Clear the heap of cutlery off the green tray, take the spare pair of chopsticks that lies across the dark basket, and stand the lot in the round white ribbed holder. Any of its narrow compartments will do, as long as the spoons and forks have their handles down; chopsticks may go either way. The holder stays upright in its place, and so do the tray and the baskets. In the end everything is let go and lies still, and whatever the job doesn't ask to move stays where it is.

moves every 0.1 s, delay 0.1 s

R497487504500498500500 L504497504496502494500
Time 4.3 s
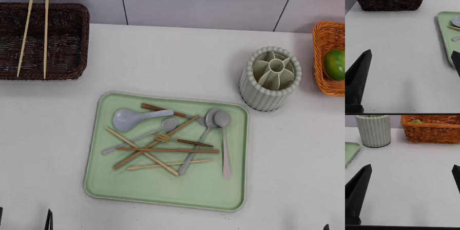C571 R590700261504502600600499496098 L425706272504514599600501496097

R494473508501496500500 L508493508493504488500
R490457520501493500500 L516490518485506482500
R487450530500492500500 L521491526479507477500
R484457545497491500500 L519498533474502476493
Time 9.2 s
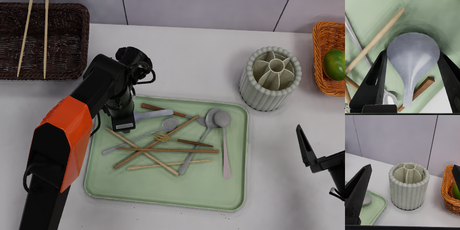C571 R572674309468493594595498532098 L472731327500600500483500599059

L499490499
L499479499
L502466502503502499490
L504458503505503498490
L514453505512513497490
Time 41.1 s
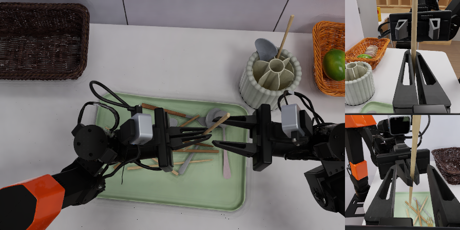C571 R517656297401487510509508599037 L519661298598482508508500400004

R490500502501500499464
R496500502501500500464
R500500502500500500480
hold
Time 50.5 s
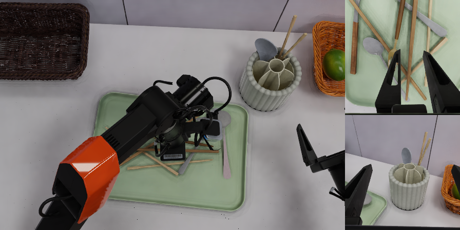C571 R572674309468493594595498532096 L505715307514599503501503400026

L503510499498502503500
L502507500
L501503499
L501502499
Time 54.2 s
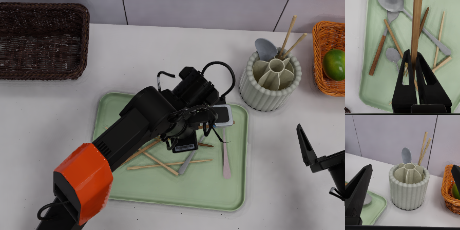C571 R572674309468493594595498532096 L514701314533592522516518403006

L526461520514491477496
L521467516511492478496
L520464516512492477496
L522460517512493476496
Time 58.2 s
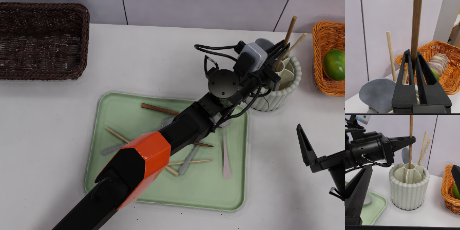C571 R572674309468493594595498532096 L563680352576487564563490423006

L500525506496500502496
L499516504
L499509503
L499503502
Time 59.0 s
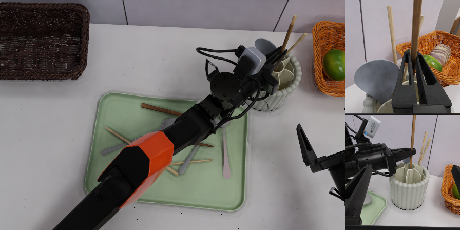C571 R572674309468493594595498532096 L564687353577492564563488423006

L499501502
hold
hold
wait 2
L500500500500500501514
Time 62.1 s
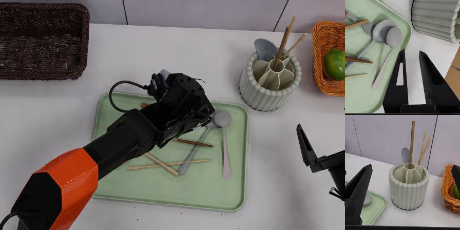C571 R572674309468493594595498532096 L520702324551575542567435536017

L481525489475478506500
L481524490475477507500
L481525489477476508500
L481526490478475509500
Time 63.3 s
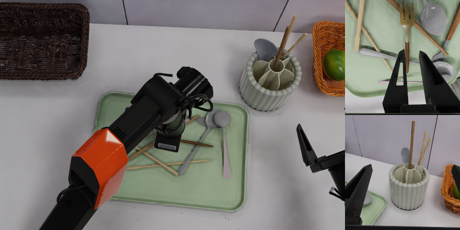C571 R572674309468493594595498532096 L503719314510599506522492597017

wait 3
L501509499499499501500
L501517498498498501500
L501520497498498502500
L501519497498498502500
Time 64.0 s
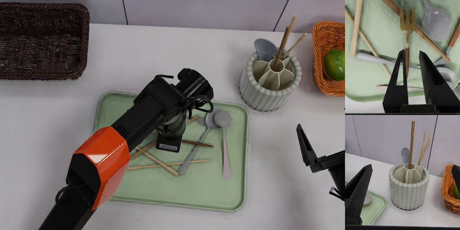C571 R572674309468493594595498532096 L503724314509599505520494598017

L501515499
L501513499
L501511499
L501509499
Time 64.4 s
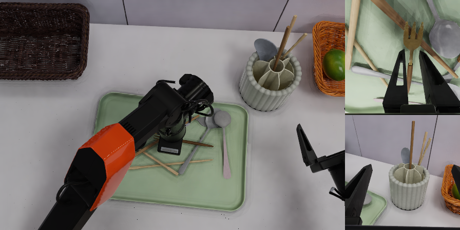C571 R572674309468493594595498532096 L503730314508600503518495598017

L501505499500500500484
L501502499500500501483
L501502499500500501495
L501503499
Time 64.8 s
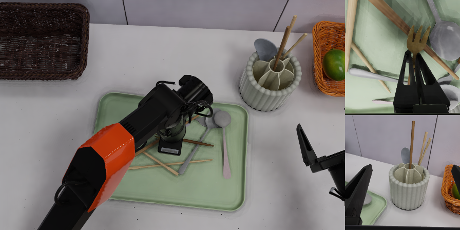C571 R572674309468493594595498532096 L503731314508600504517495598003

L501502499
L500502498
L501502499
L500502499
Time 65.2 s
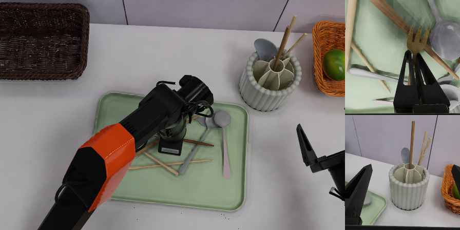C571 R572674309468493594595498532096 L504731314508600504517495598003

L500502499
L500502499
L499502499
hold
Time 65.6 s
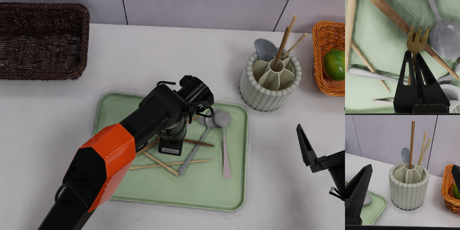C571 R572674309468493594595498532096 L504731314508600504518494598003

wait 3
L499492499
L499482499
L500466501502501497498
L503454504506502494498
L509444510513511489498
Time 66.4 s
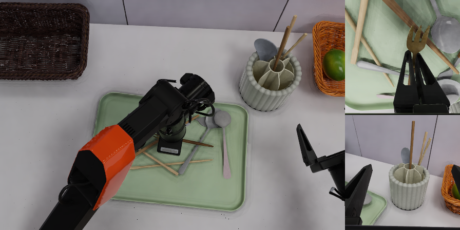C571 R572674309468493594595498532096 L503725313507600503519496598003

L516441516519520484498
L520447518521524485498
L519451518521525487498
L521459519521526489498
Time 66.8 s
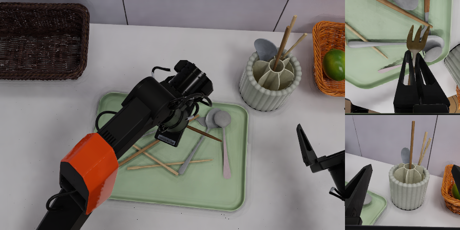C571 R572674309468493594595498532096 L509709318525595518544472585003

L521464520522526491498
L521466519523525493498
L520467518523525494498
L519466519525524494498
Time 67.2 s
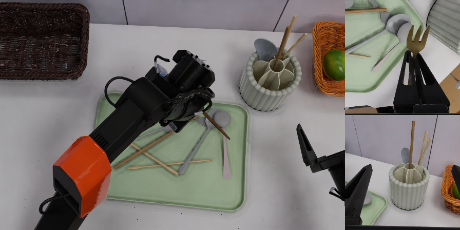C571 R572674309468493594595498532096 L519700325544585529569448550003

L519467519526522495498
L517467517528520495498
L517465517529519495498
L515465514529518496498
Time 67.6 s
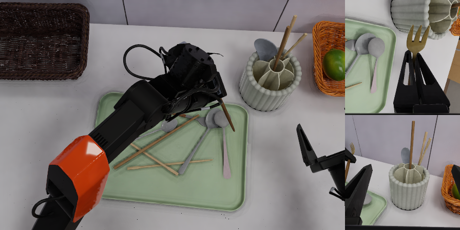C571 R572674309468493594595498532096 L528692332559570539575434504003

L516463516531517496498
L516465516532516497498
L516467516532514498498
L517469516532512498498
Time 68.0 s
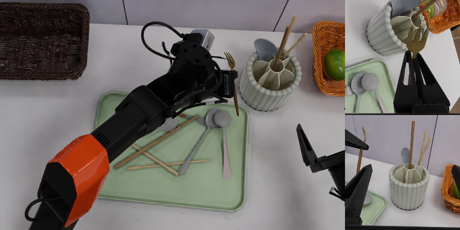C571 R572674309468493594595498532096 L536683338573550547568441457003

L518471517532512498498
L519475517533510498498
L520480519533508498498
L521487518530506498498
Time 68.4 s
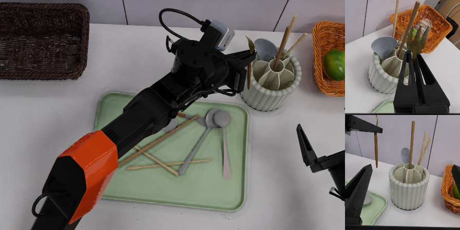C571 R572674309468493594595498532096 L545673344582524552557468424003

L520491518527504496498
L516495514519502496498
L511498511513501497498
L505495506507500498498
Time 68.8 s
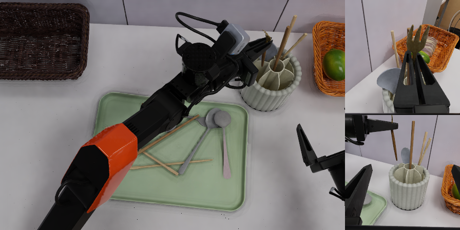C571 R572674309468493594595498532096 L552671349586504552552491415003

L500492503503500498498
L497489501
L496485500503500498498
L496485500503500498498
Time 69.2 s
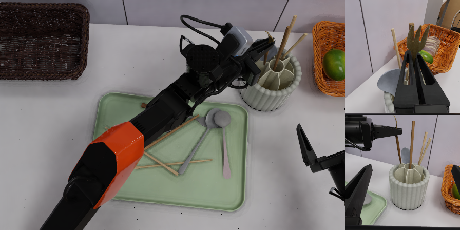C571 R572674309468493594595498532096 L554674351586503551551493414003

L497485500502500498498
L497487499
L498490499
L499496500
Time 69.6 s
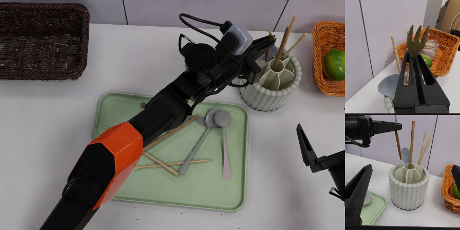C571 R572674309468493594595498532096 L554671350586500551551494414003

hold
hold
hold
L499508500498500503498
L498514500497500506498
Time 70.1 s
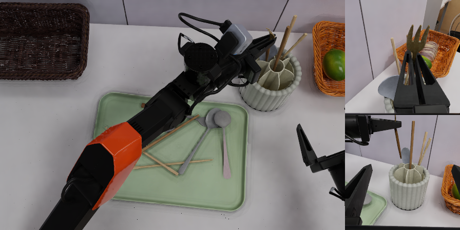C571 R572674309468493594595498532096 L554670350586500551551494414003

L498519500497500504498
L498519501
L499524502498500499498
L499527503497500498498
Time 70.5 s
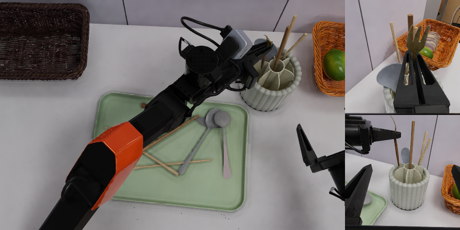C571 R572674309468493594595498532096 L554677350586505550551494414003

L499531503497499499498
L500535503497499499498
L500534502497499499498
L500532502
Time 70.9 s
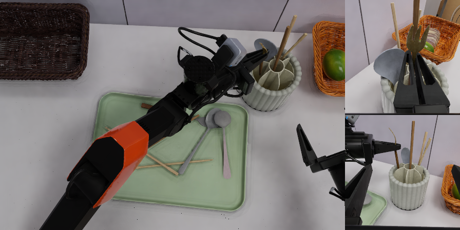C571 R572674309468493594595498532096 L554686350586504550550490414003

L500527502498500500498
L501522502
L500514502
L499508502
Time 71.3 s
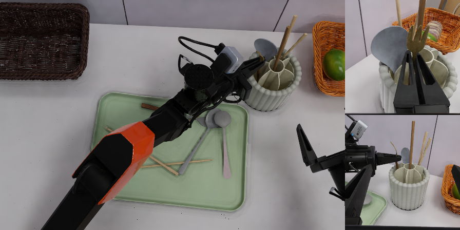C571 R572674309468493594595498532096 L554694350586504550550488414003

L499504501
L499502501
L499501501
hold
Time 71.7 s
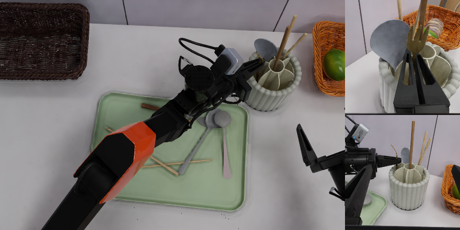C571 R572674309468493594595498532096 L554696350586505550551488415003

hold
L499500501499500499522
L499500501499500499522
L500501501500500500515
L500501500
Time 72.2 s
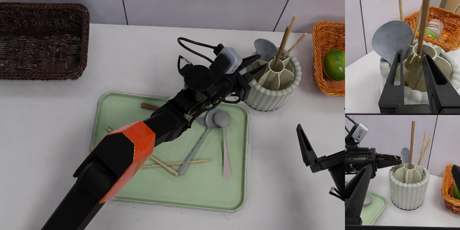C571 R572674309468493594595498532096 L554696351586504551551487415023

hold
hold
hold
L492497494
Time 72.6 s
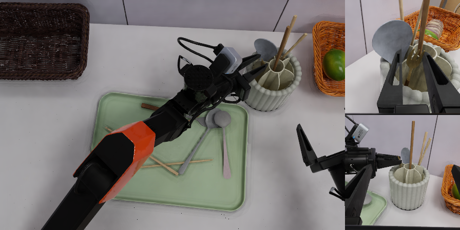C571 R572674309468493594595498532096 L554696351586504551551487415024

L483493488
L465486478496498506500
L452474470494497511500
L452474470491496516500
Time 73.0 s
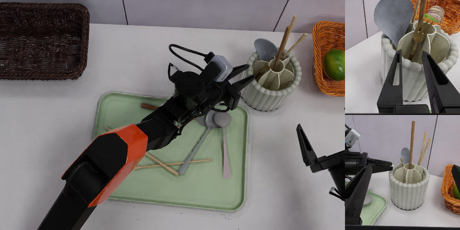C571 R572674309468493594595498532096 L545701345585516550552486416024

L458480473490496518500
L465491476489497519500
L467501478488498520500
L469506480488499521500
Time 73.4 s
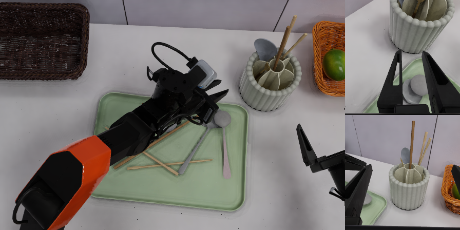C571 R572674309468493594595498532096 L529700335574547548559489420024

L470506481488499521500
L471508481488500521500
L472510482488501521500
L471514482487501522500
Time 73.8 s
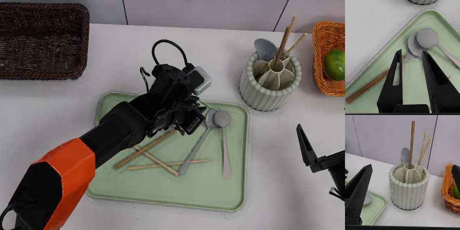C571 R572674309468493594595498532096 L517705327555575537561494421024

L472517483486502522500
L472523482485503523500
L472525483485504524500
L475525484485504522500
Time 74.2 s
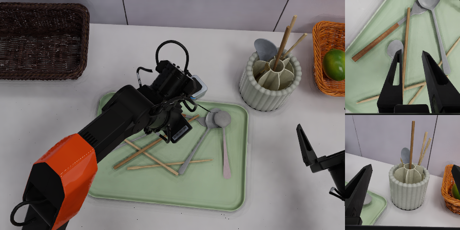C571 R572674309468493594595498532096 L504710319529594521559500419024

L478525486486504519500
L484522491490504514500
L489517495493502510500
L495509498496501506500
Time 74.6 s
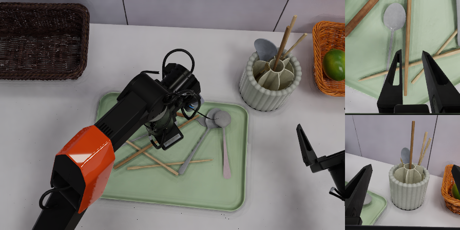C571 R572674309468493594595498532096 L496717314507600505555500416024

L498505500
L500503501
L499502501
hold
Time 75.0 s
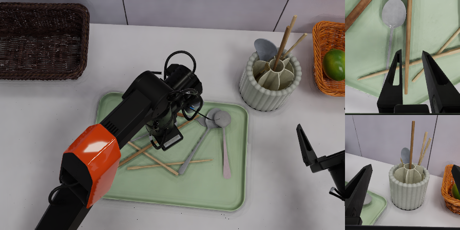C571 R572674309468493594595498532096 L496719314504600502554500416024

hold
hold
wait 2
L499509500
L498518500498500502500
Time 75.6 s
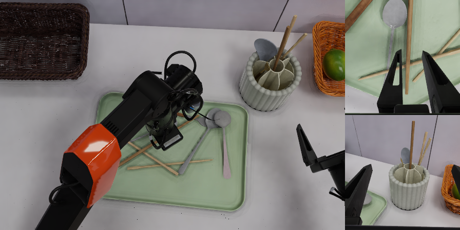C571 R572674309468493594595498532096 L496720314503600503554501416024

L496519498497500503500
L498518500
L499517500
L499514499
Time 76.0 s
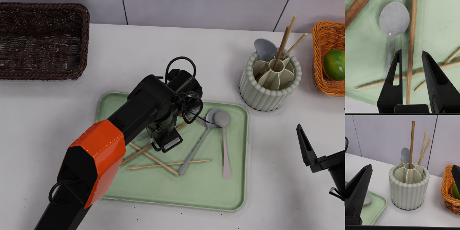C571 R572674309468493594595498532096 L495727314500600500554500416024

L500510500
L500508500
L500504500500500500476
L500502500499500500476
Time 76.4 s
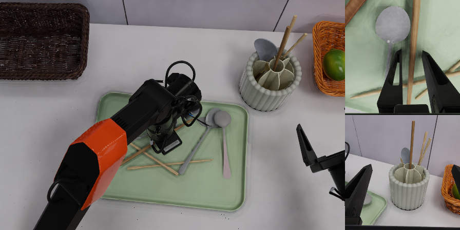C571 R572674309468493594595498532096 L495731314500600501554500416018

L500503499499500500490
L500503499
L500502499
L500503499
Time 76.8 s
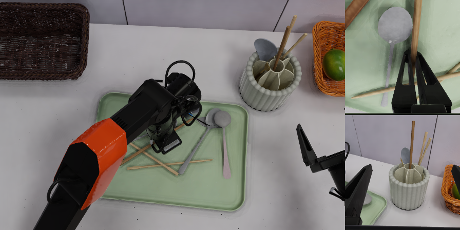C571 R572674309468493594595498532096 L495731315500600501554501416006

L500502499
L500502499
L500502499
L500502499
L500502499
hold
L500502499
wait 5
L500492499
L500483500
L501467502503500498496
L504454505507500495496
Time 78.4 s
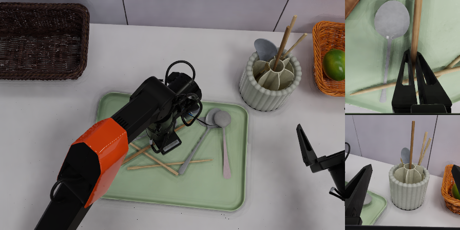C571 R572674309468493594595498532096 L494729313498600497554499416006

L513438512515499487496
L522429518522498481496
L532428523526497476496
L541429526527497474496
